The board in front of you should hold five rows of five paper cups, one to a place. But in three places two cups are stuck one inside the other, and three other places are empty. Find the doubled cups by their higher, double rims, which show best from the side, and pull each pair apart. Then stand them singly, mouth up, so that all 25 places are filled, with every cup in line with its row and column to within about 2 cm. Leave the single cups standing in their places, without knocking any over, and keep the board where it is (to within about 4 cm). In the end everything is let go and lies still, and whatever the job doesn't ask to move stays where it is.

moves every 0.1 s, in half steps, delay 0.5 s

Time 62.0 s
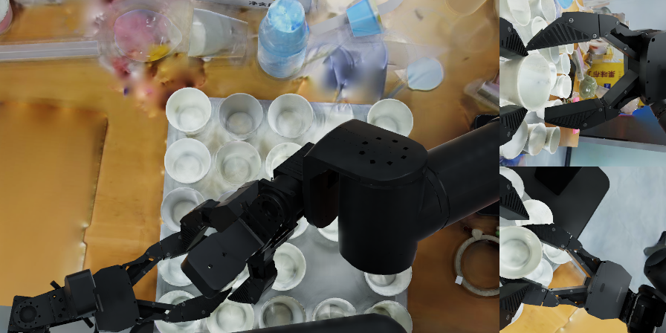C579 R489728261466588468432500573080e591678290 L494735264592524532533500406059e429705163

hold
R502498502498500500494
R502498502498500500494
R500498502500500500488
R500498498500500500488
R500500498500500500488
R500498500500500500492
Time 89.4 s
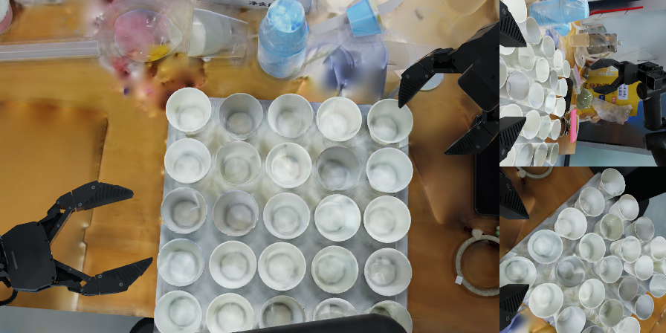C579 R561726309466588468432500573081e636659260 L469724276592524531532500405085e417705174

R514494497 L486498497
R514494497 L486500497
R514494497 L486500497
R514496499 L486498497
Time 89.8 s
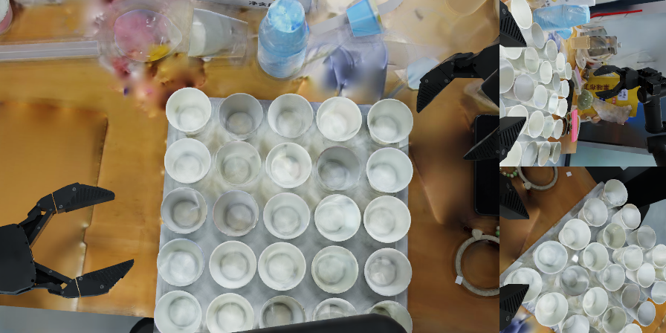C579 R566725307466588468432500573081e638656257 L464724275592524531532500405085e415704173

R508496501 L492498499
R504498500
hold
hold
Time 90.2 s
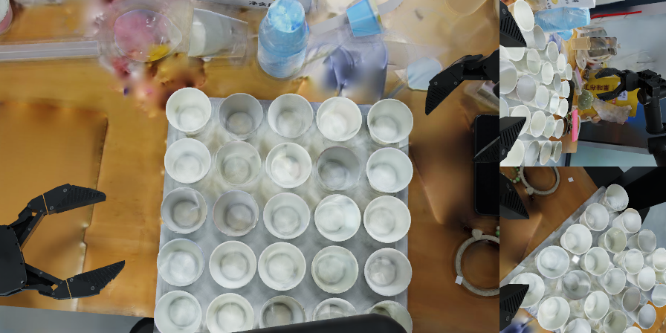C579 R569724306466588468432500573081e639654255 L461723275592524531532500405085e415704173

hold
hold
hold
hold
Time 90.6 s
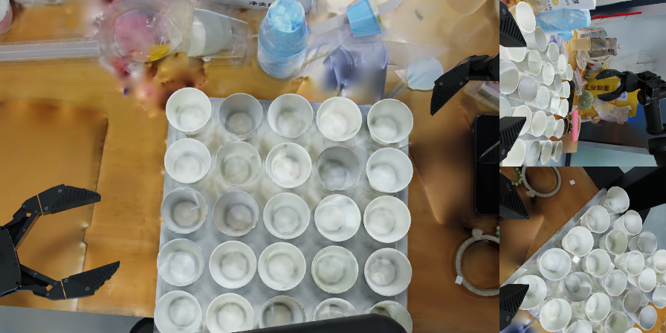C579 R570724306466588468432500573081e640654255 L460723275592524532533500405085e414703173

hold
hold
hold
hold
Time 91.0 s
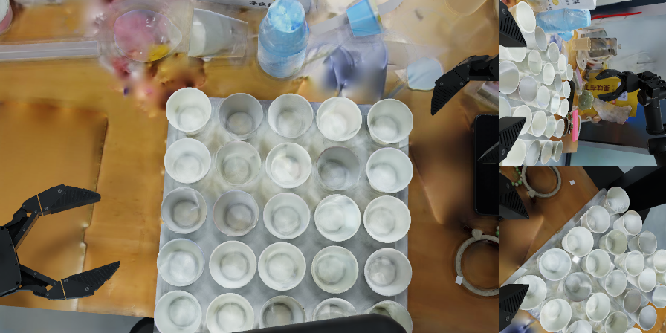C579 R570724306466588468432500573081e640654255 L460723275592524532533500405085e414703173

hold
hold
hold
hold
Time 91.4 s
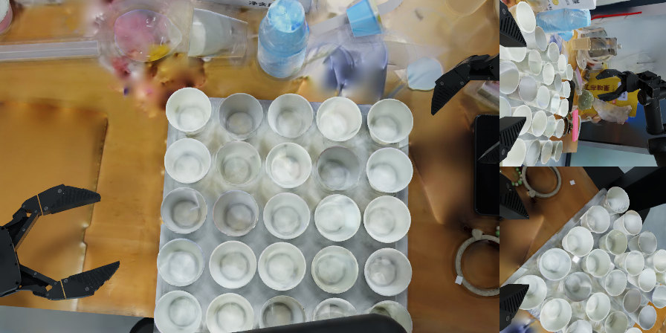C579 R570724306466588468432500573081e640653255 L460723275592524531532500405085e414703173

done
